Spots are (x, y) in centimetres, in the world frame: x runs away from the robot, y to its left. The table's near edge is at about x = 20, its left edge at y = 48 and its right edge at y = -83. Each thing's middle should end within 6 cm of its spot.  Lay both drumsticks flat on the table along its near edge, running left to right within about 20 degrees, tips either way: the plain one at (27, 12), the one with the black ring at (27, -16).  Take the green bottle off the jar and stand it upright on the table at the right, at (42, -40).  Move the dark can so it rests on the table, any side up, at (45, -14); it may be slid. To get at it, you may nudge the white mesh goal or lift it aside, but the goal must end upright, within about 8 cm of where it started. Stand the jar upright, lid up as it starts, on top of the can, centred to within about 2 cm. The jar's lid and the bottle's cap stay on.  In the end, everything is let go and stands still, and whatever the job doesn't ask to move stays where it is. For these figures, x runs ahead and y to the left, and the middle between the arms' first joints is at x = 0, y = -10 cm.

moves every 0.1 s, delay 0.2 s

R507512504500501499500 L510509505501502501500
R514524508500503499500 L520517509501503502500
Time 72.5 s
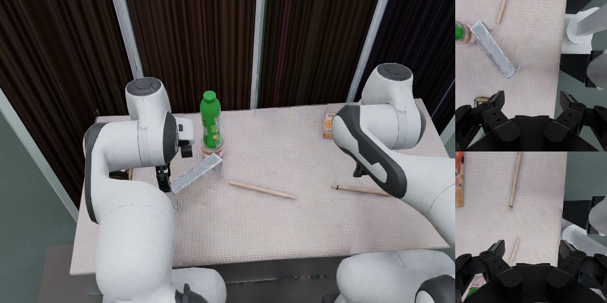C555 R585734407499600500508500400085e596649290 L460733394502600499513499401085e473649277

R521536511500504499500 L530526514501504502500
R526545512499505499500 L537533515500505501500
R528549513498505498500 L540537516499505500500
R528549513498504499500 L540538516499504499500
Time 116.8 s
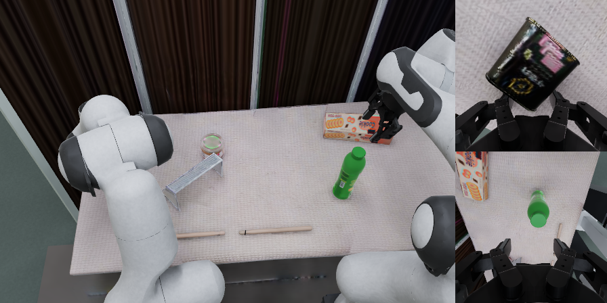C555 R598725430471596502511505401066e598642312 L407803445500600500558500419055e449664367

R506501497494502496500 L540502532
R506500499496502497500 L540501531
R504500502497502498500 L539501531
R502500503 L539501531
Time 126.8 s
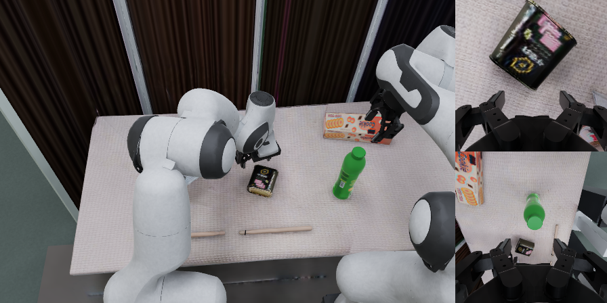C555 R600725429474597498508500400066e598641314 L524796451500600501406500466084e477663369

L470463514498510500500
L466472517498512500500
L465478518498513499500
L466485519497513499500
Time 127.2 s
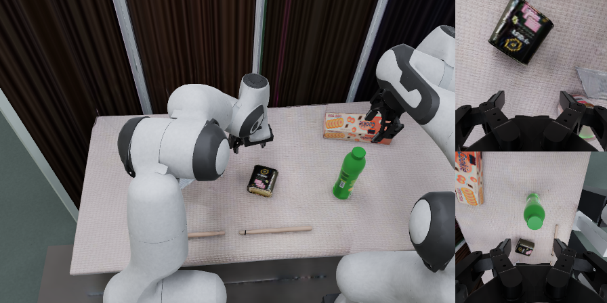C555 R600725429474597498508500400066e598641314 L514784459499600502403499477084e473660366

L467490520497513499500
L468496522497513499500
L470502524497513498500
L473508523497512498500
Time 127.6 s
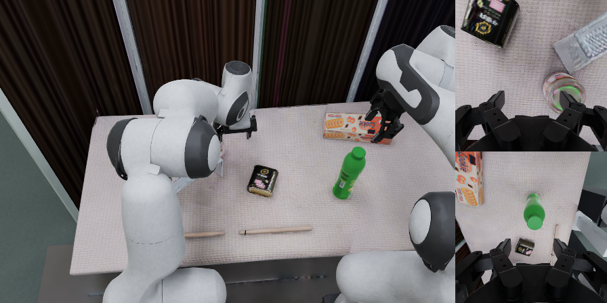C555 R600725429474597498508500400066e598641314 L501781466498600502400498491084e469661367

L477511521498511498500
L482511518498509499500
L490508512498507499500
L493506510498506500500
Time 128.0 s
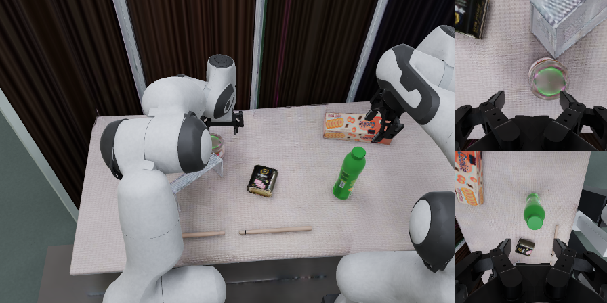C555 R600725429474597498508500400066e598641314 L493784472500600501400500501084e465664370

L494505508499505500500
L493504508499505501500
L493504507499504501500
L493504506499503501500
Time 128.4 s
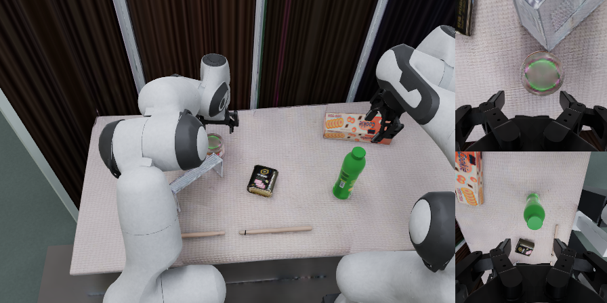C555 R600725429474597498508500400066e598641314 L490786474500600501400500506084e464666372

L493504505499503501500
L493504505498503501500
L493503505498503501500
L495502504
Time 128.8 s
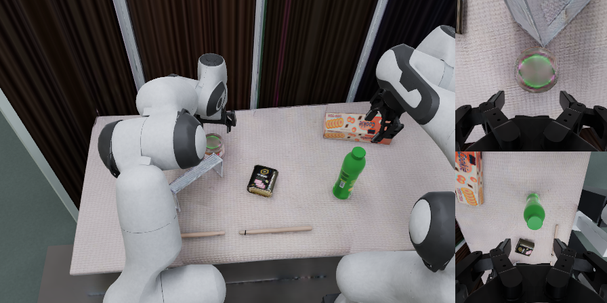C555 R600725429474597498508500400066e598641314 L488787476500600501400500509084e463668374

L497501502
hold
hold
hold
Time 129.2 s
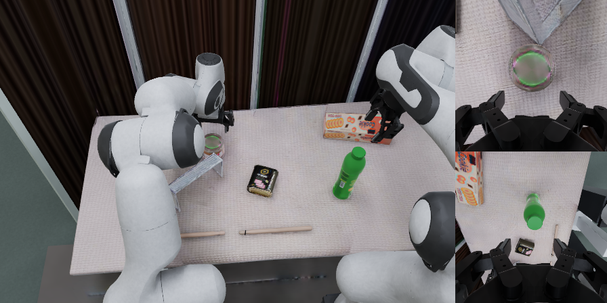C555 R600725429474597498508500400066e598641314 L487788477500600501401500510084e462669375

hold
hold
hold
hold
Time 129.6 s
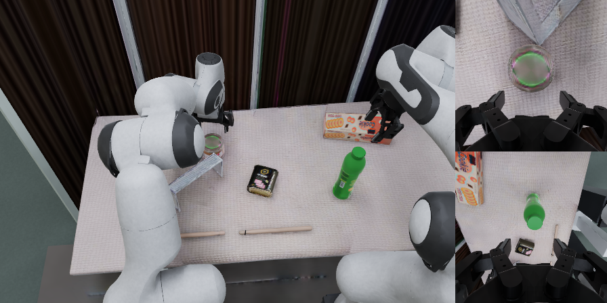C555 R600725429474597498508500400066e598641314 L486788477500600500401500511084e462669375

hold
hold
hold
hold
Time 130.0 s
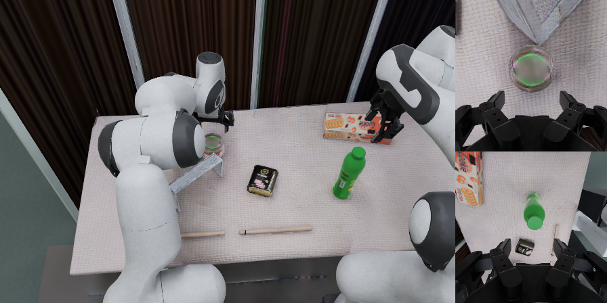C555 R600725429474597498508500400066e598641314 L487787477500600500401500511084e463669375

hold
hold
hold
hold
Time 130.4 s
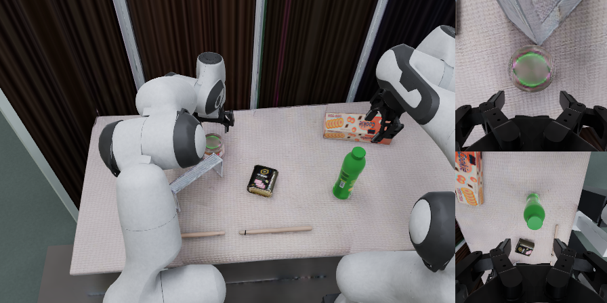C555 R600725429474597498508500400066e598641314 L487788477499600499401499511084e463669375

hold
L501507500
L501515500
L501520500
L502522502
L502520504
L502515504
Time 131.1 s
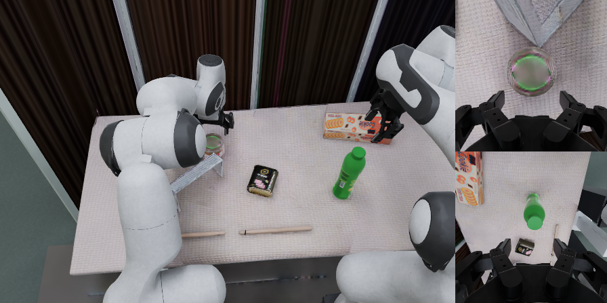C555 R600725429474597498508500400066e598641314 L487792476499600498401499511084e463671376

L501511503503499499500
L501506500503499499500
L500503497503499499500
L500501494
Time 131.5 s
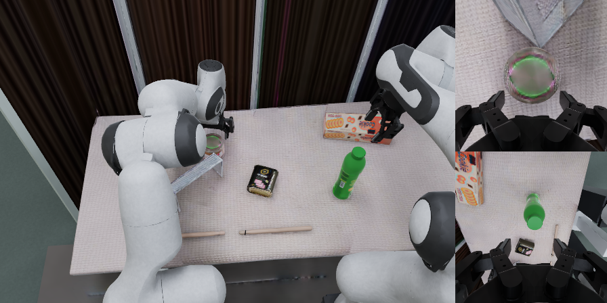C555 R600725429474597498508500400066e598641314 L487796476499600497401500512084e463673378

L499500491
L499500491
L499499492
L498497493
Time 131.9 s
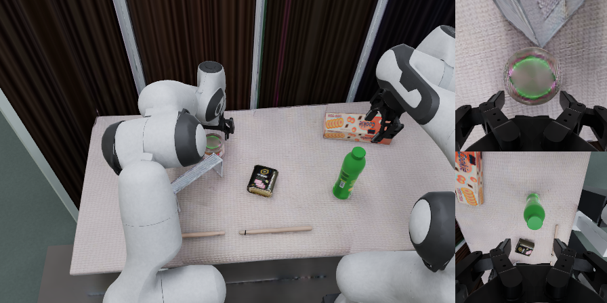C555 R600725429474597498508500400066e598641314 L487797475500600498401500512084e463673378

L498496494
L497496494
L497496494
L498497496
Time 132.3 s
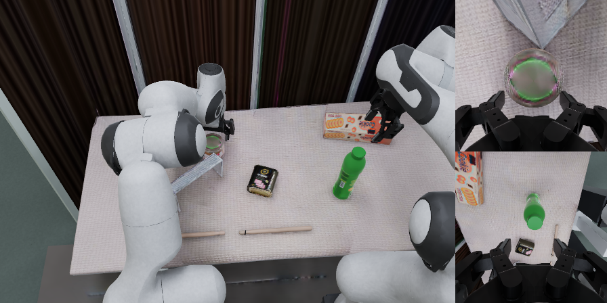C555 R600725429474597498508500400066e598641314 L487797474500600499401500512084e463672377

L500499498
hold
L503501501
L503502501
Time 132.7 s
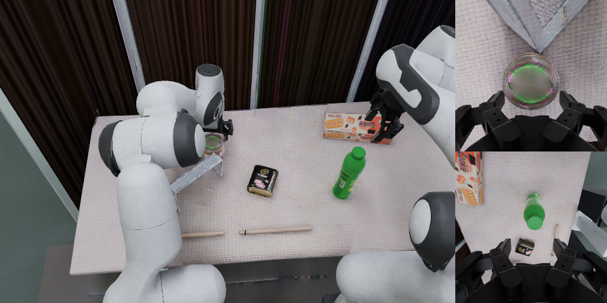C555 R600725429474597498508500400066e598641314 L486796473500600500401500511084e462670376

L503501502
L502501502
L501502502
L500502502
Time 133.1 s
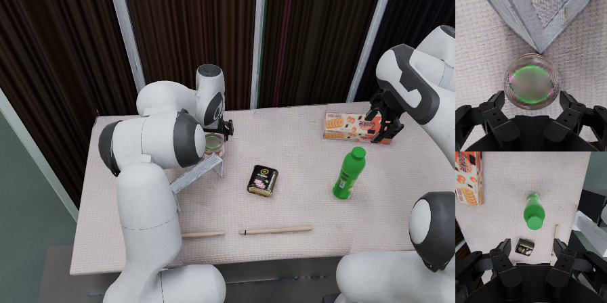C555 R600725429474597498508500400066e598641314 L487796473500600500401500511084e462670376

L500502502
L500502502
L500502502500500500460
L501502502500500500460
L501501502500500500460
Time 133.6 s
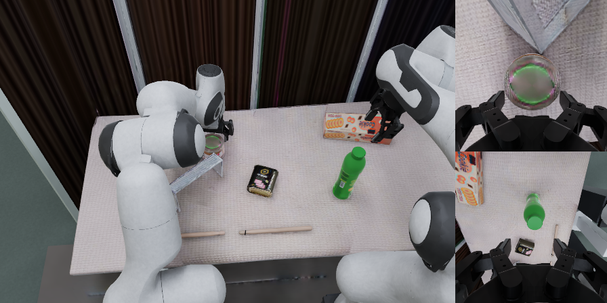C555 R600725429474597498508500400066e598641314 L487796473500600500401500511082e462670376

L501502502500500500460
L506494503500500500460
L510485504500500500460
L516476503
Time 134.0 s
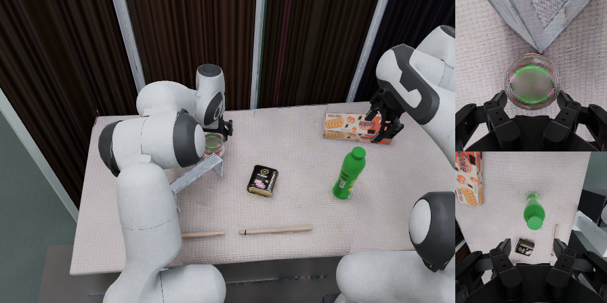C555 R600725429474597498508500400066e598641314 L487795473500600500401500511076e462670376

L519468502
L520461493
L521455484
L522452476
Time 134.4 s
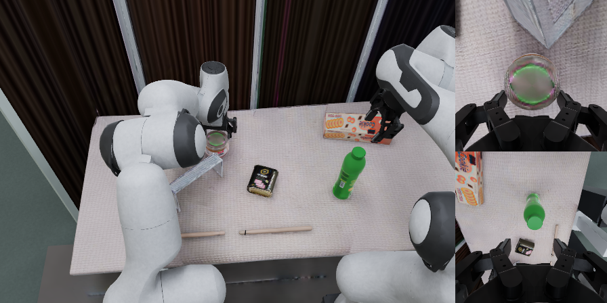C555 R600725429474597498508500400066e598641314 L492791475501600502401501511076e463669375

L523452470
L525457462
L526463458497499501490
L528472454497499501490
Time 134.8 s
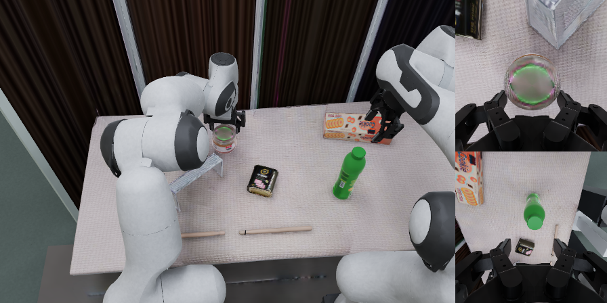C555 R600725429474597498508500400066e598641314 L501780471501600502401501512076e466663369

L530479452
L530485452
L531488452
L531489454
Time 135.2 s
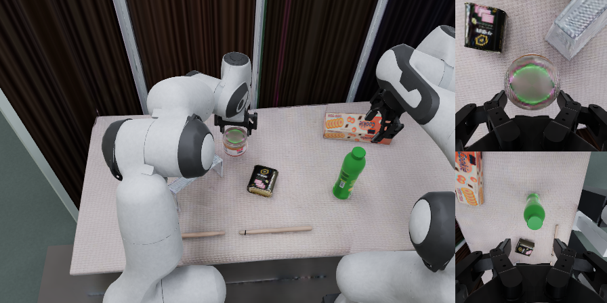C555 R600725429474597498508500400066e598641314 L511776461501600500401501512076e469658364

L531490455
L530490458
L529491459
L527493463
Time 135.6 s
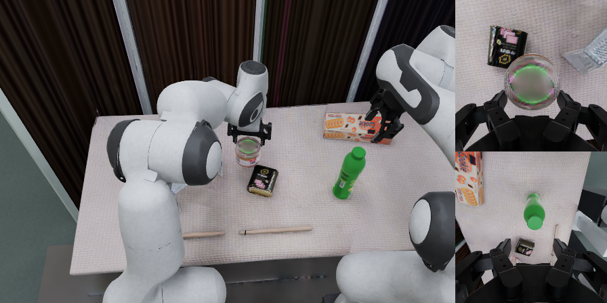C555 R600725429474597498508500400066e598641314 L521776450500600499401500512076e473655359

L525494466
L521497470
L518499474
L511498481
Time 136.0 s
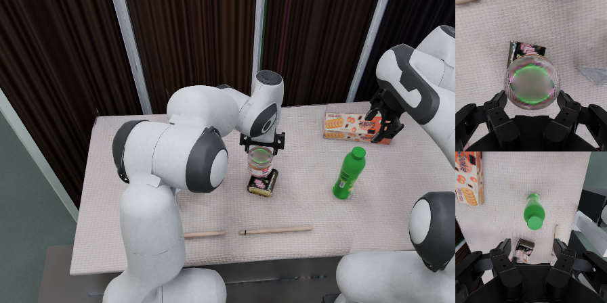C555 R600725429474597498508500400066e598641314 L530777442500600499401500512076e475654357

L505499487
L500500491
L498501494
L497502495
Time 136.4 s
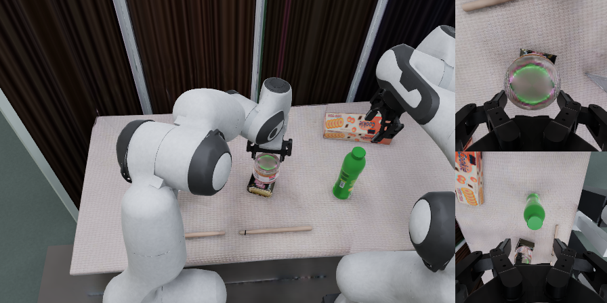C555 R600725429474597498508500400066e598641314 L533778439500600499401500512076e477653356

L497503496
L496505498
L496506499
L495506500
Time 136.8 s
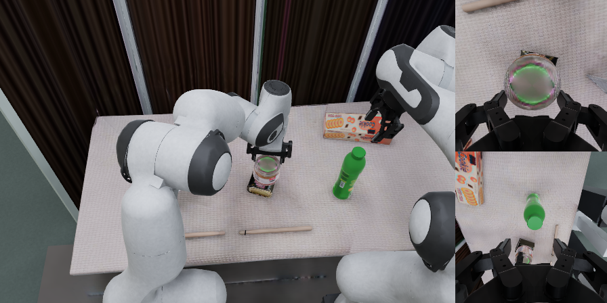C555 R600725429474597498508500400066e598641314 L533780439501600499401501511076e477654357

L495506500
L495506501
L496504500
L497502500
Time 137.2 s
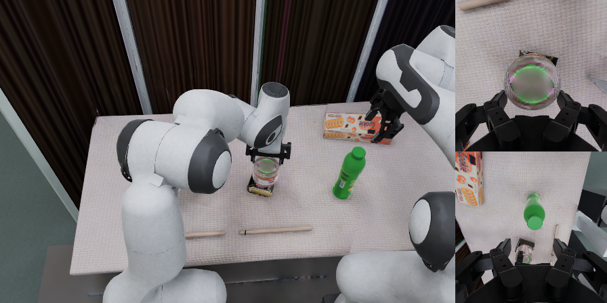C555 R600725429474597498508500400066e598641314 L532782439501600498401501511076e476654358

L498500499
L498500499
L498500499
L498500499
L498499499
L497499499
